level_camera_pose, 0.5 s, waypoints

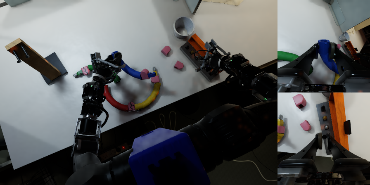R 288 831 282, -28 87 40, 88 7 47, 12. L -99 790 284, 34 45 83, 83 -56 -4, 30. Camera 919, 0 99 16, 100 0 0
R572708320472587540588507547012 L475698321534545583583444496030

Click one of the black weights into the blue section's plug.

R548692307427557539567545559000 L475698321534545583583444496000
